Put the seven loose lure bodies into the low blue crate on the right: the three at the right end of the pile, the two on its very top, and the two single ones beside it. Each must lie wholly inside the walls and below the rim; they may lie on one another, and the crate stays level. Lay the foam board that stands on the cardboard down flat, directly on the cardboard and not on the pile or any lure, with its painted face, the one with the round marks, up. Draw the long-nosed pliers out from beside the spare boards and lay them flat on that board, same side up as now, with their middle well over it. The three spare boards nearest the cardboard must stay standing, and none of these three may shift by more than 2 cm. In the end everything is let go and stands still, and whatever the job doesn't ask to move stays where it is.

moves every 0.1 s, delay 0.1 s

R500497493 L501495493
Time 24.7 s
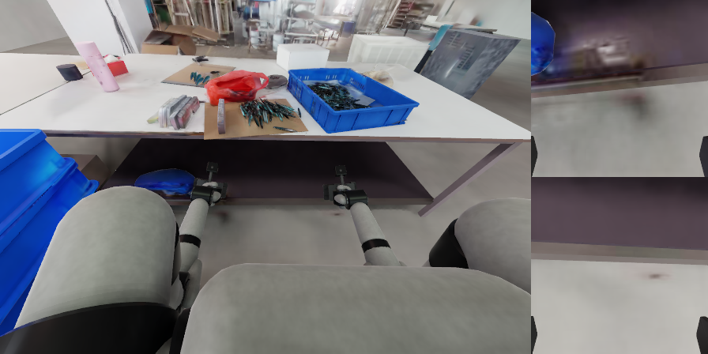C547 R587657380516566573598480497089e573604262 L445659382488567573598519498089e455604265

R501493486 L503495484
R501488472 L503488471
R503487460 L503489458497499499500
R504489459 L503489458
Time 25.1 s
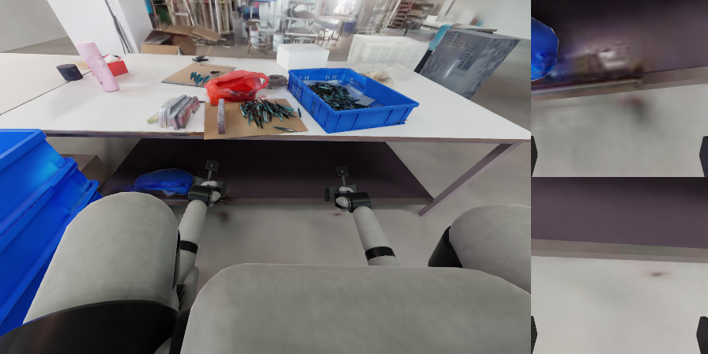C547 R586653373515566574598480498089e574606256 L446651377489566575598519497089e453606259

R505492464e497508465 L500491463
R503494476e493506477 L500495473e506506477
R502495485 L500499481e508505484
R500498493 L500504489
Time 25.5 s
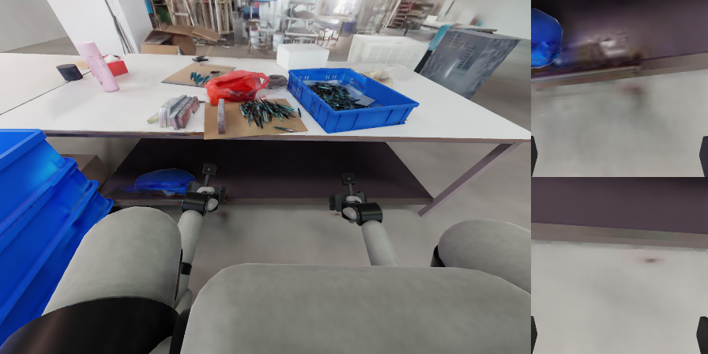C547 R587650361516566573598480497089e574609244 L447646366488566574598520498089e452608248

R502497498 L501504494
R503498500 L499505496
R503498500 L499505496
R502498500 L499505496
R502498500 L499505496
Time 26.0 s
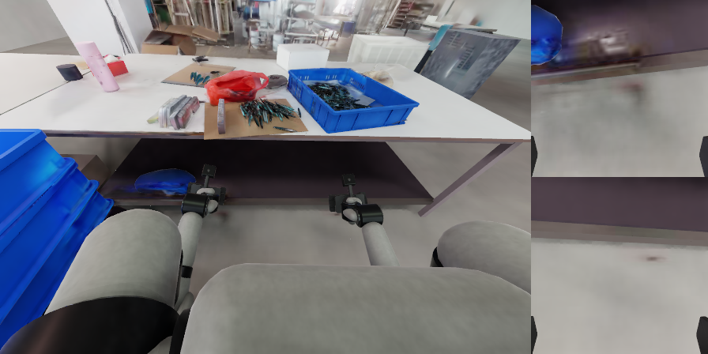C547 R586650360516566573598480497089e573609243 L447646364488567574598519498089e453609247

R502498500 L500504497
L500502499
hold
R500493500e500493500 L500493500e500493500
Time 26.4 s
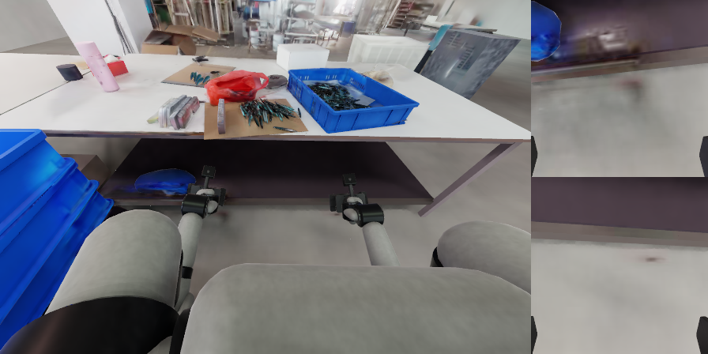C547 R587649360516566573598480497089e573609243 L447646364489567573598519498089e454608246

R500486500e500486500 L500486500e499486499
R500480500e500480500 L500480500e499480499
R500477501e500478500 L499478500e500478500
R500477501e500477500 L499477500e500477500
R500477501e500477500 L500478500e499477500
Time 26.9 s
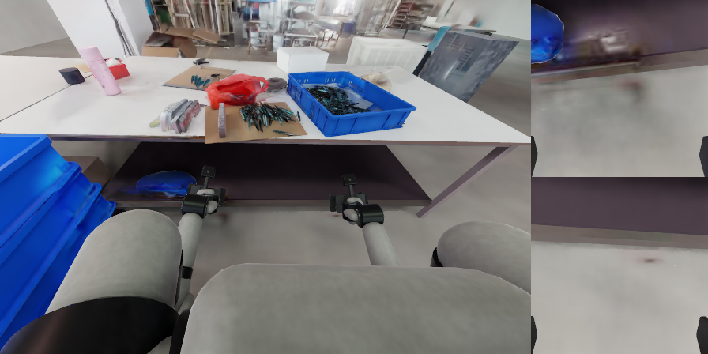C547 R587646362516566573598480497089e574606244 L447643365489568573598519498089e454605248

R500477501e500477500 L500478500e500477500
R500477501e500478500 L500477500e500478500
R500477501e500478500 L501477500e499478500
R500477501e501478500 L500478500e500478500
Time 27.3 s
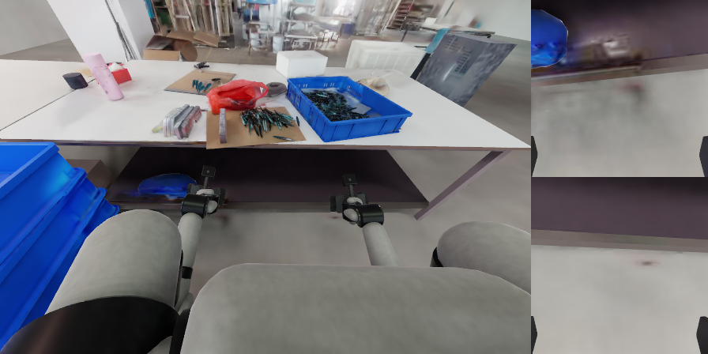C546 R589649366514566574598480500089e580609249 L449646365486568572598519501089e460609249

R500477501e501477500 L500478500e500477500
R500477501e500477500 L500478500e500477500
R500477501e500477500 L500478500e500477500
R500477501e500478500 L500477500e500478500
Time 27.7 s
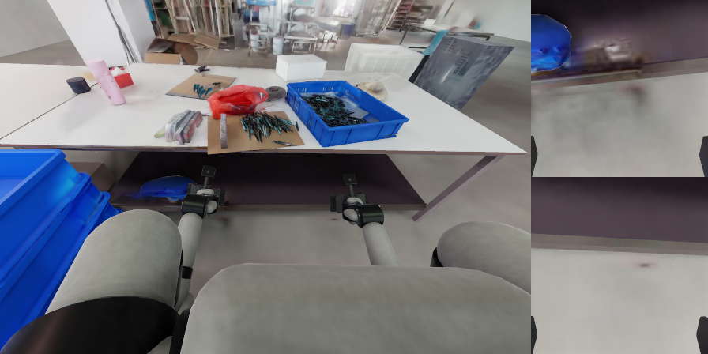C547 R587646363516566573598480497089e574606246 L447643366488568573598519498089e454606249

R500477501e500478500 L500477500e500478500
R500477501e500478500 L500478500e500478500
R500477501e500477500 L500478500e499477500
R500476501e500477500 L500478500e499477500
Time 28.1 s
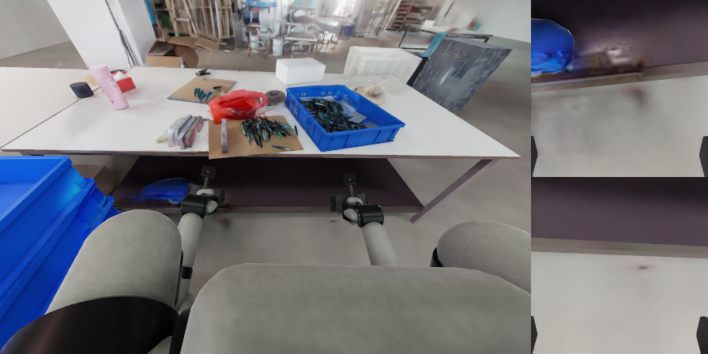C546 R587649364515566573598480498089e574609247 L447646367488568573598519498089e454609250

R500477501e501477500 L500477500e500477500
R500477501e500477500 L501477501e500478500
R500477500e500478500 L501478500e499478500
R500477500e500478500 L501477500e500478500
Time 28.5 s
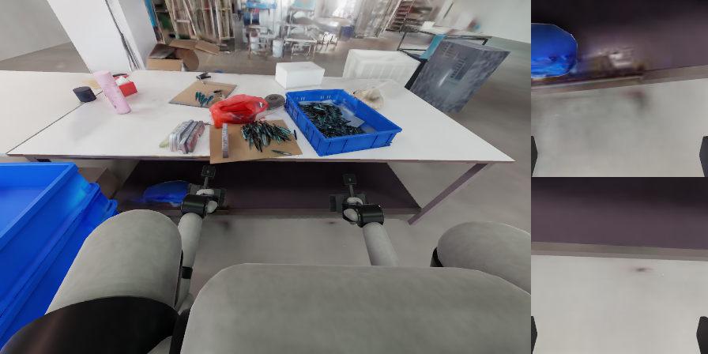C546 R586649361514566573598480499089e575609243 L446647361487568573598519500089e455609244

R500477501e500477500 L500477500e500477500
R500478500e500477500 L500478500e499477500
R500478500e500477500 L500478500e499477500
R500478500e500478500 L500477500e500478500
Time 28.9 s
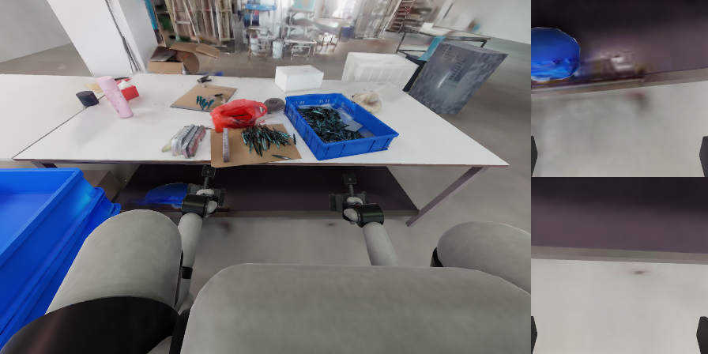C547 R584645363515566574598480498089e572606246 L444643365488568573598519499089e452605248

R500478500e500478500 L501477501e500478500
R501478500e500478500 L500478500e499478500
R500478500e500477500 L500477500e499477500
R500478500e500477500 L500477500e500477500
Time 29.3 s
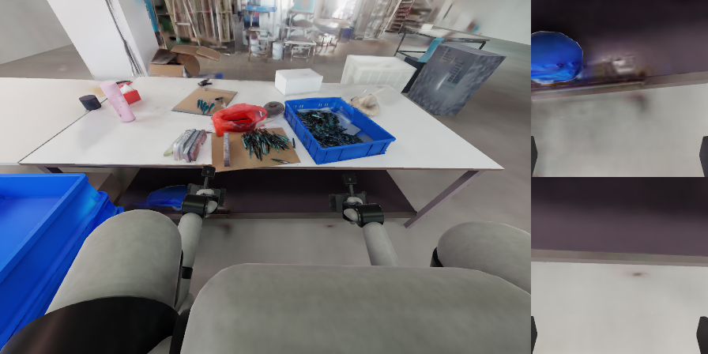C547 R586645363515566574598480498089e573605245 L446642365488568573598519499089e454605248

R500478500e500477500 L500477500e500477500
R500478500e500477500 L500478500e500478500
R500478500e500478500 L500478500e500478500
R500478500e500478500 L500478500e499478500
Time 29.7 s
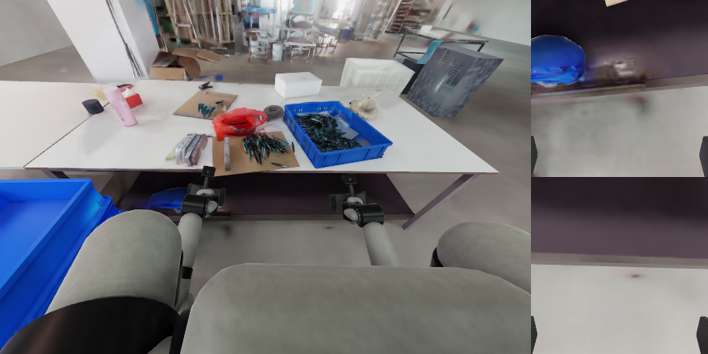C546 R588646362515566574598480498089e576606244 L448644364488568573598519499089e456606247

R500478500e500478500 L500478500e499477500
R500480500e500479500 L500479500e500479500
R500487500e500486500 L500486501e500486500
R500493500e500493500 L500493500e499493500
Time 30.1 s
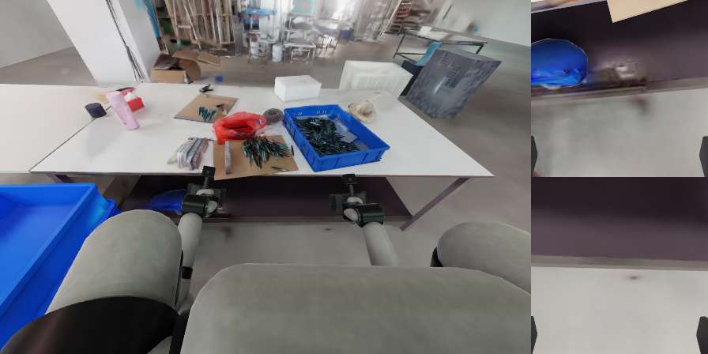C546 R584651366514566574598480499089e573612248 L444649367487568573598519500089e453611250

R500498500e500497500 L501497501e499497500
Re500499500 L501498501e500499500
Re500499500 L501498501e500499500
L501498501
L501498501
L501498501
hold
R499488498498496501500 L505490497499506501500
R497478495497492502500 L509482494497511501500
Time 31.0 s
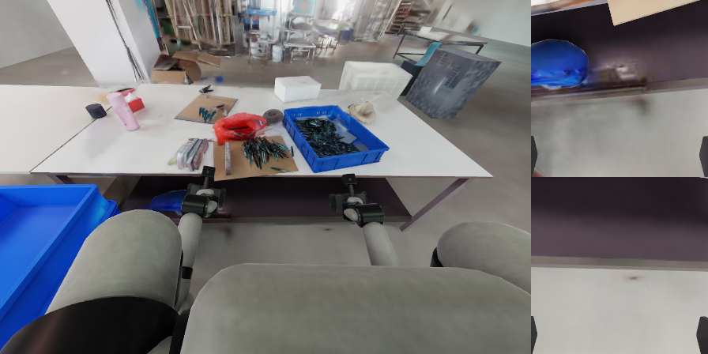C546 R585647364514567573598480500089e575607246 L445644365488568572598519499089e452606248

R495455492495484504500 L516465488494521502500
R493444487492478506500 L524456484491529502500
R494433487491475506500 L525446484491532504500
R492432488492474506500 L521444484491532505500
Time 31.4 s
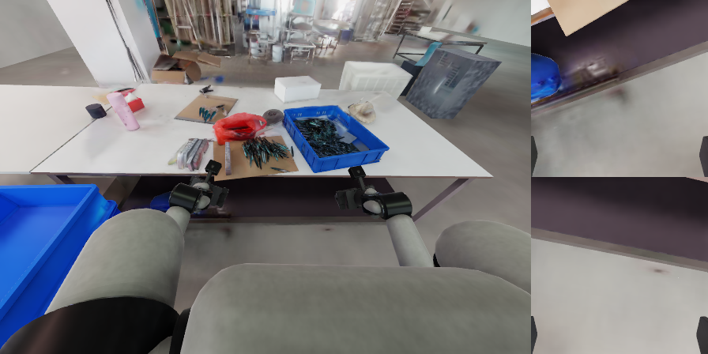C546 R583632359492574566597489523089e588601246 L454632359509575566593518467089e438599247

R490434487491475505500 L521445483491532505500
R491436485490477503500 L520446483491532505500
R491435485490482497500 L521447482491531505500e449407527
R493434486491487492500e538431527 L521444484492532505500
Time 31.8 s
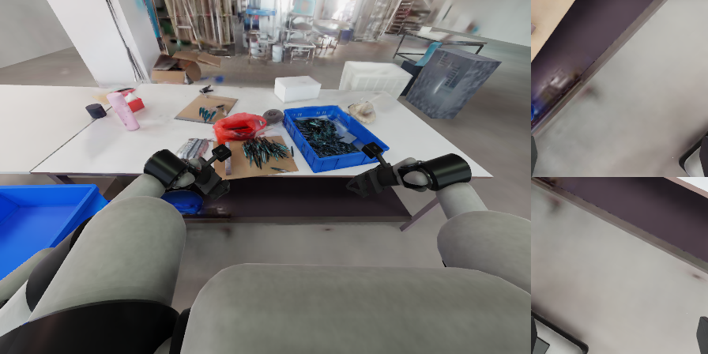C546 R581607353468581550585501553089e607583252 L464612352532583546569513428089e417576255

R490433485491488491500e533423527 L520443485492532506500
R497432487491489489500 L522446483491532505500
R498440489492490491500 L518451486493527504500e498439514
R497449489493491493500 L512454492496523504500e502455511
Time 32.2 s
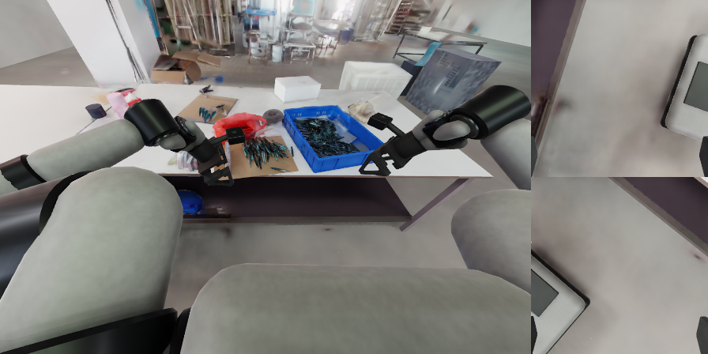C546 R577582347470590533575500567089e619556262 L475592344543589516530503405089e408546264

R499464493496495495500 L508468494497516503500
R498477494497497497500 L506478498499510501500
R498489497e500474498 L504490499500504500500
R499495497e500482497 L502498499e501494500
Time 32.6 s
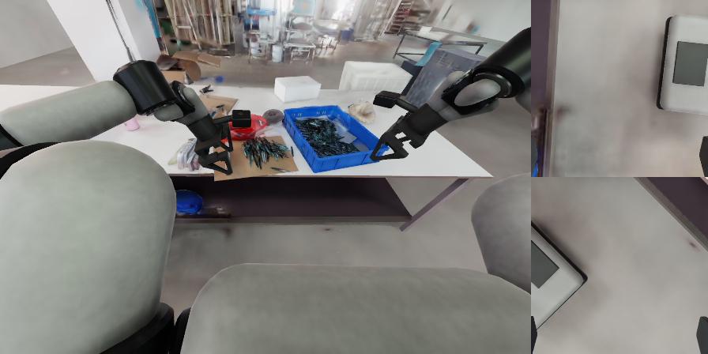C546 R576571345474593526570500572089e621538264 L477581342542591505510501401089e409535267

R502496501
R501496501 L500498501
R500498501 L499497502
L499497501
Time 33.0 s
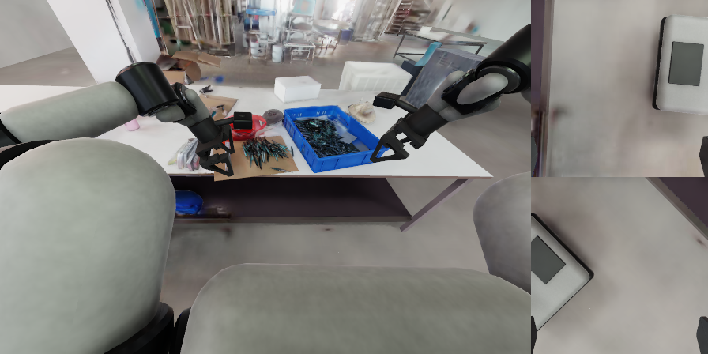C546 R576570344473593524570501572089e621534263 L478582341542591504510500400089e409535267

R501498501 L499498501
R500498501
hold
hold
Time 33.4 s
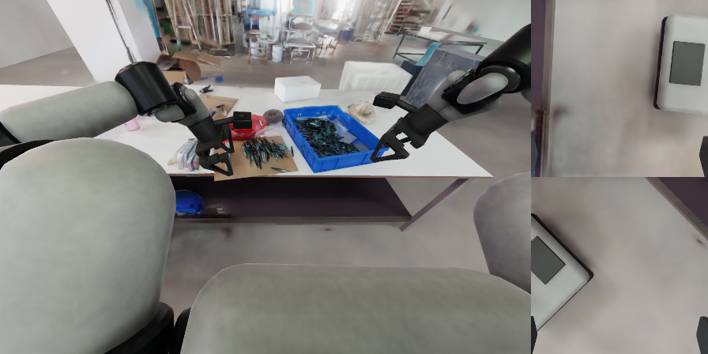C546 R576570344474593524570501572089e621534263 L478581341542591504510500400089e409535267

hold
B504502499
B509505499
B513507500
B517508500
B518509500
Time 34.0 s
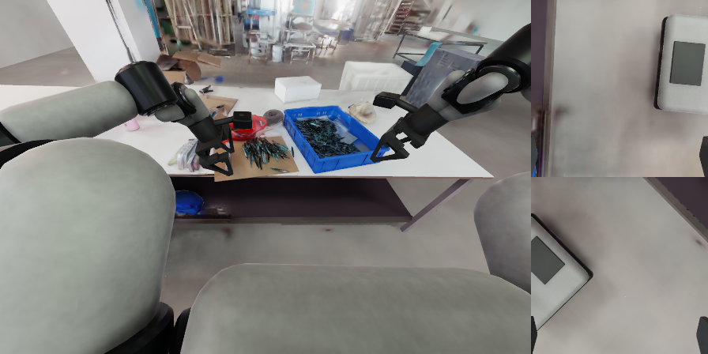C546 R578571345474593524570501571089e622535264 L479582343542591504509500400089e410535268

B518509500
B518509500
B518509500
B518509500
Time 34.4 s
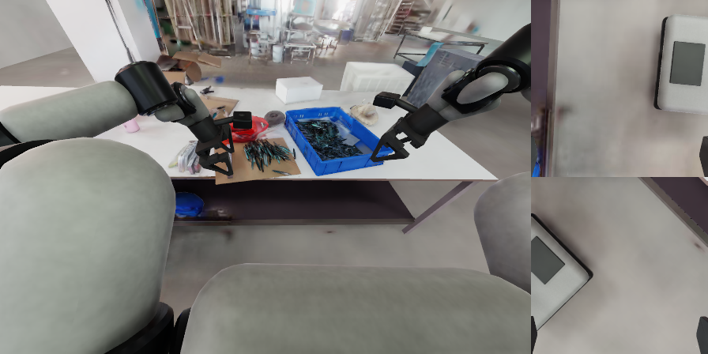C547 R576572344473593524569501572089e622536264 L478583340542591505511500401089e410536265

B518509500
B518509500
B518509500
B518509500
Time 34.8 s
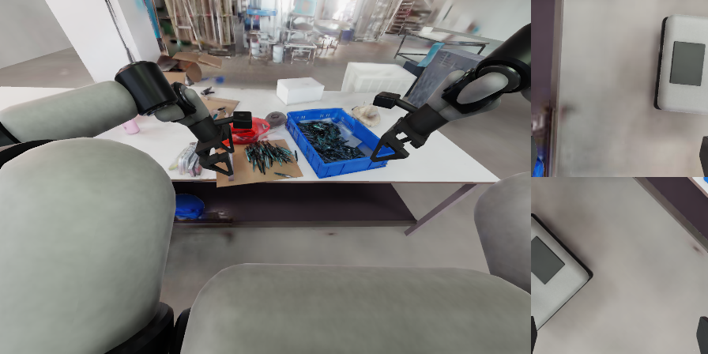C546 R580571343474593525571501571089e624535262 L481582341542591504509500400089e411536267

B518509500
B518509500
B518508500
B518508500
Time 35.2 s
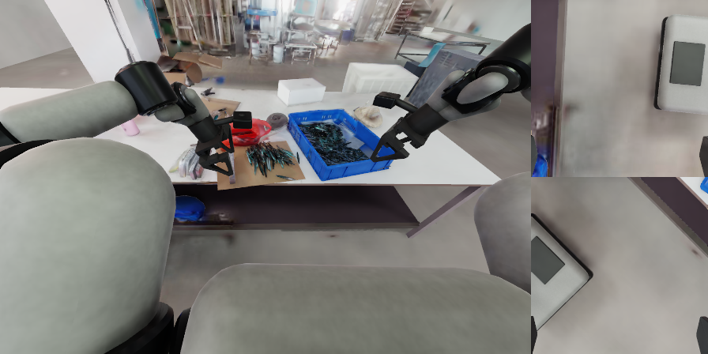C546 R579571344474593525571501570089e622534263 L480582342542591504508500400089e410535269

B518508500
B518509500
B518509500
B518509500
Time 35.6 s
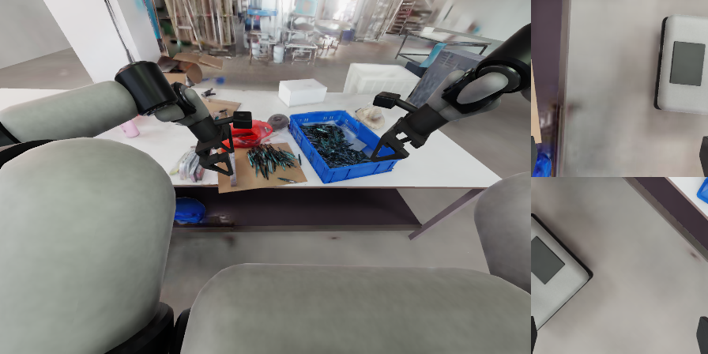C546 R578570344474593525571501571089e622534263 L479581343542591504508500400089e409535269

B518509500
B518509500
B518509500
B518509500
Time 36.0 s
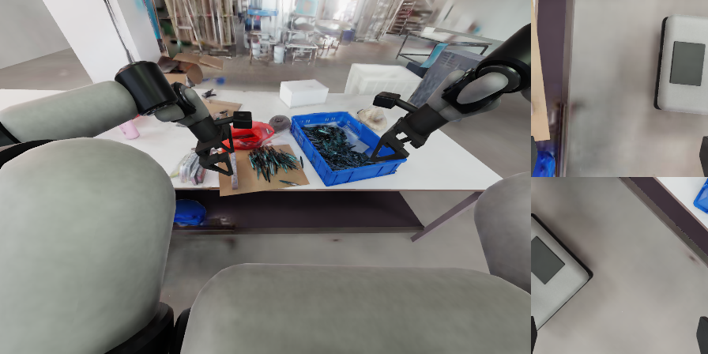C547 R579573342474593525571501571089e623537261 L481585340542591504509500400089e411538266

B518509500
B517509500
B517509500
B517509500
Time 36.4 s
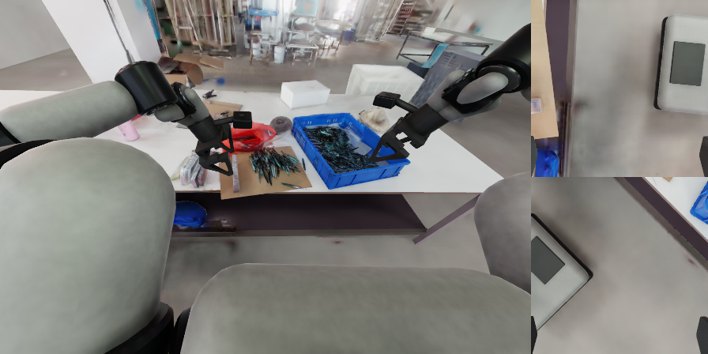C547 R578573342474593525571501571089e622537261 L479584340542591504509500400089e410537266

B518509500
B518509500
B518509500
B518509500
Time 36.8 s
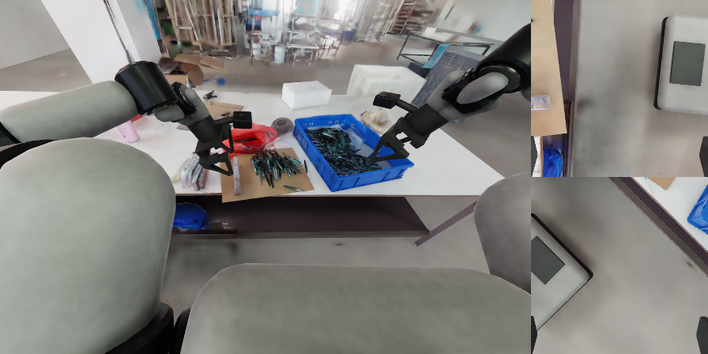C546 R578573345474593524570501571089e622537264 L479585342542591504509500400089e410538268

B518509500
B518509500
B518509500
B518509500
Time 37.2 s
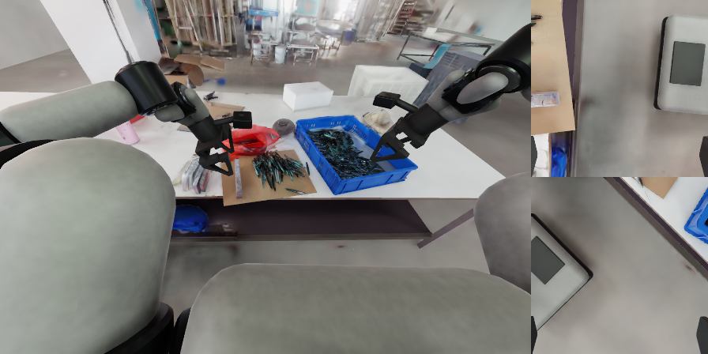C546 R579572344474593524570501572089e624536264 L481583341542591504510500401089e412536266

B518508500
B518508500
B518508500
B518509500
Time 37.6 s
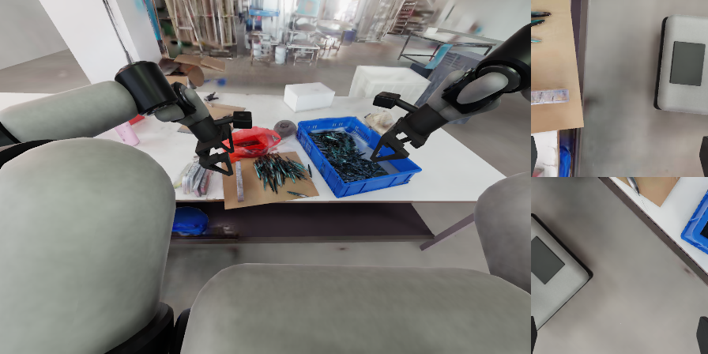C546 R579573344474593524570501571089e623537264 L481584342542591504509500400089e411537268

B518509500
B518509500
B518509500
B518509500
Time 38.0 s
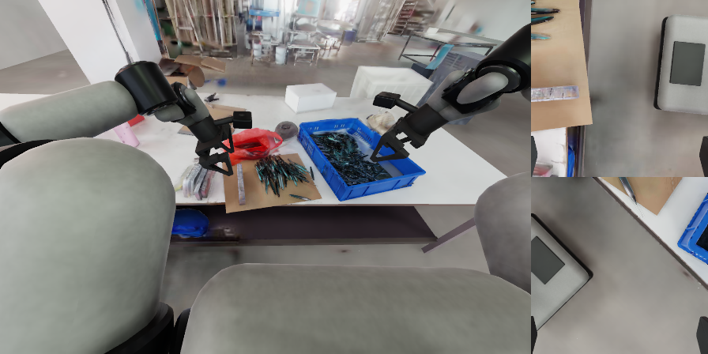C546 R579570343474593524570501571089e623534262 L481581341542591504509500400089e411534266

B518509500
B518509500
B518509499
B518509499
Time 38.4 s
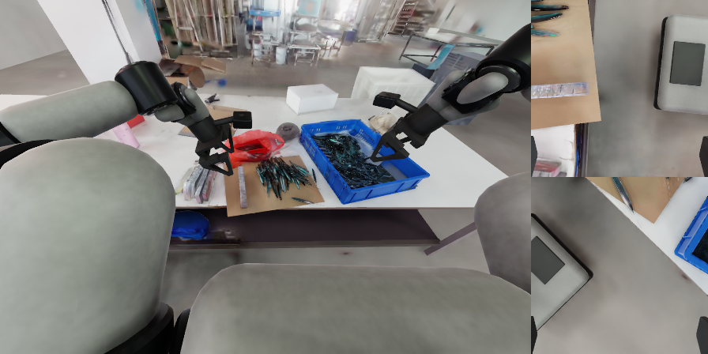C546 R575568348474593524570501571089e619531267 L477579346542591504509500400089e407532272

B518509500
B518509500
B518509500
B518509500
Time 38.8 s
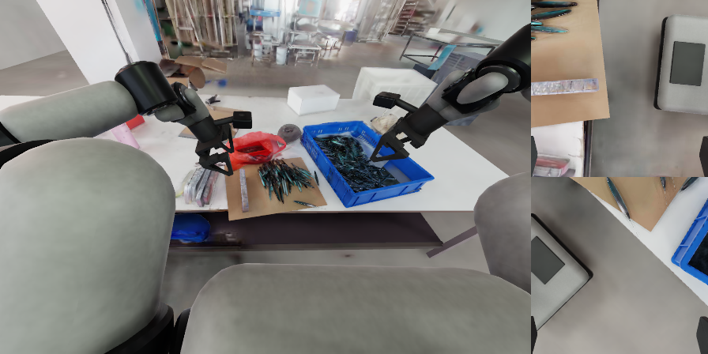C546 R573572344474593524570501571089e617536263 L475583342542591504509500400089e405537268

B518509500
B518509500
B518509500
B518509500
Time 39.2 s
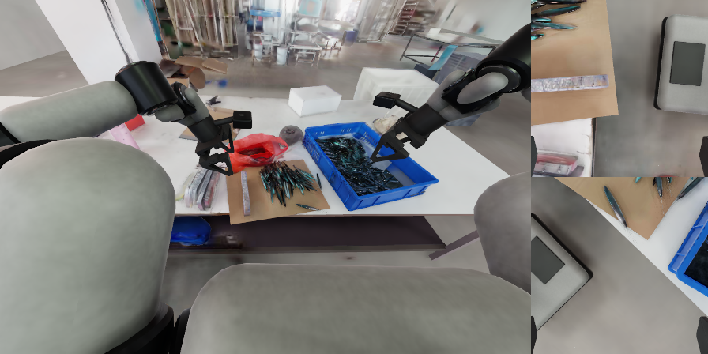C546 R578575346474593524570501571089e623538266 L480586344542591504510500400089e411539269

B518509500
B518509500
B518509500
B518509500
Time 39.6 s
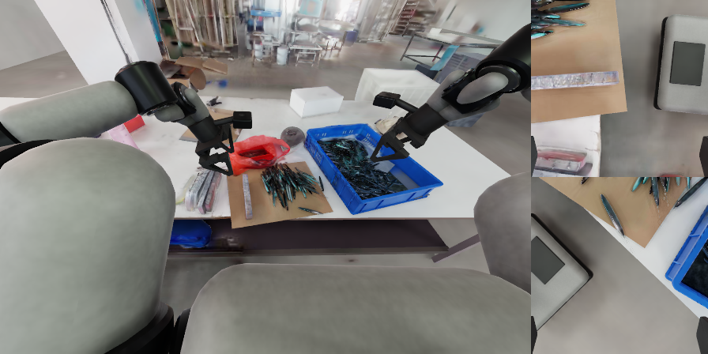C546 R578570346474593524570501571089e622534265 L479581344542591504509500400089e410534270

B518509500
B518508500
B518508500
B518508500
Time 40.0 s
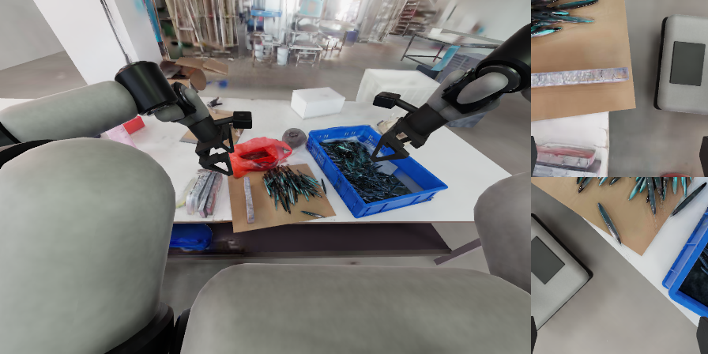C546 R575572344474593524570501571089e619536263 L476583342542591504509500400089e407536268

B517509500
B517509500
B518509500
B518509500
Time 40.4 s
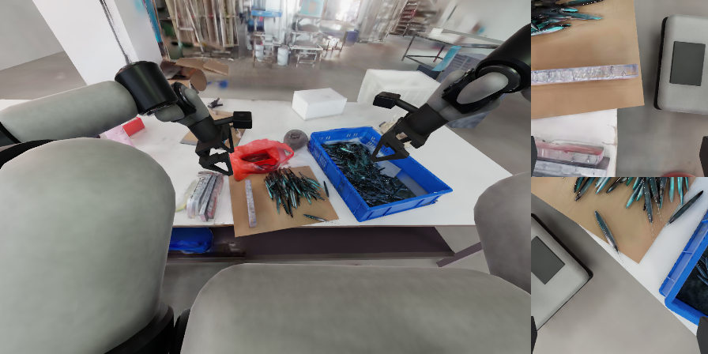C546 R578571344474593525571501571089e622534263 L479582342542591504509500400089e410535269

B518509500
B518509500
B518509500
B518509500
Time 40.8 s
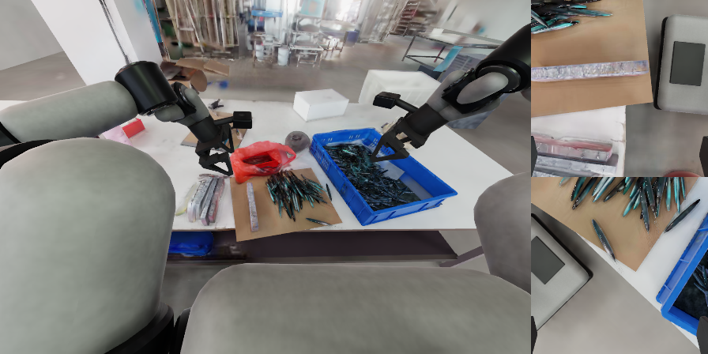C546 R579571344474593525571501571089e623535263 L480582342542591504509500400089e410535268

B518509500
B518509500
B518509500
B518509500
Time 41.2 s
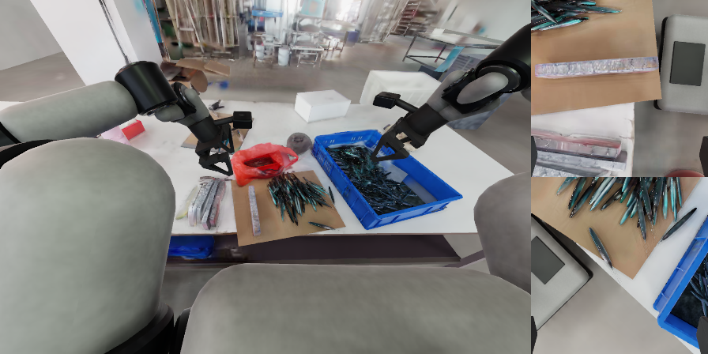C547 R579573343474593524570501571089e623537262 L480584341542591504509500400089e411537267

B518509500
B518509500
B518509500
B518509500
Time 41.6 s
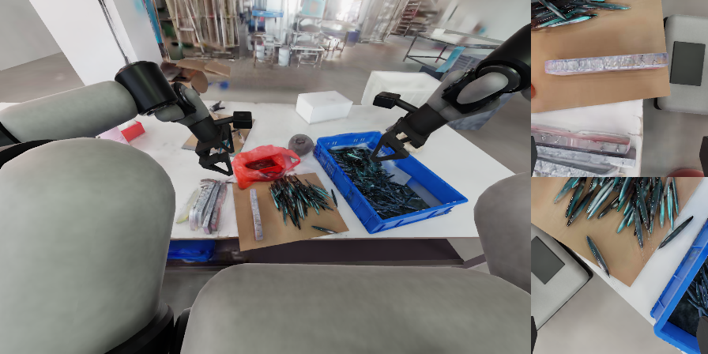C546 R579571344474593525571501571089e623535263 L481582343542591504509500400089e411536269

B518509500
B518509500
B518509500
B518509500
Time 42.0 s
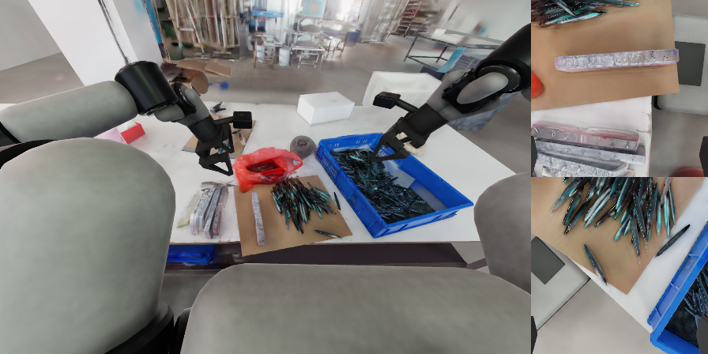C546 R577570344474593525571501571089e621534263 L479581343542591504508500400089e409534269

B518508500
B518508500
B518508500
B517509500
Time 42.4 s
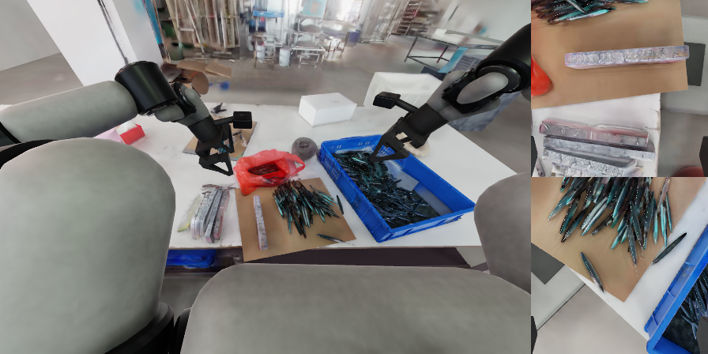C547 R577574345474593524570501571089e622538264 L479585342542591504509500400089e410538268

B517509500
B518509500
B518509500
B518509500
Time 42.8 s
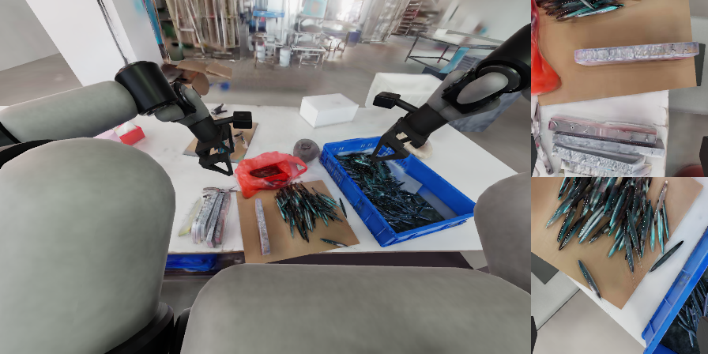C547 R579575343474593524570501571089e623539262 L481586341542591504509500400089e411539267

B518509500
B518509500
B518509500
B518509500
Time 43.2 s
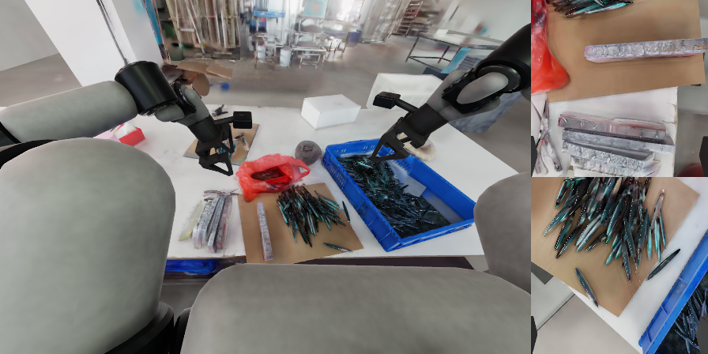C546 R580571343474593524570501571089e624535262 L481582340542591504510500400089e412536266

B518509500
B518509500
B518509500
B518509500
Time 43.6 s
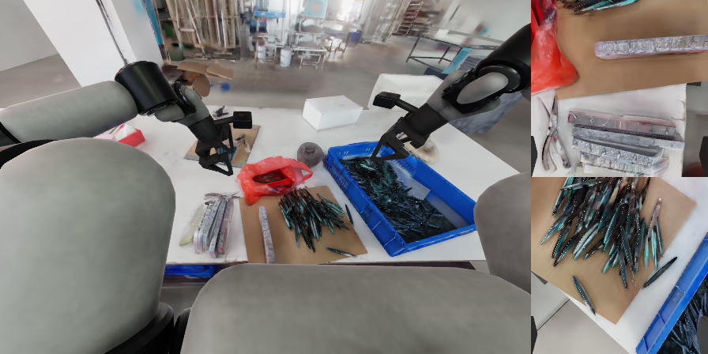C546 R575569340474593524570501571089e619533259 L477580338542591504509500400089e407534264

B518509500
B518509500
B518509500
B518509500
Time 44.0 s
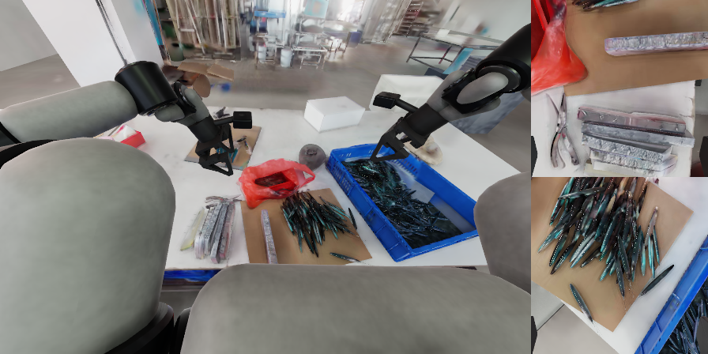C547 R578571344474593524570501572089e623535263 L480582341542591504510500400089e411535266

B518509500
B513506500
B509504500
hold
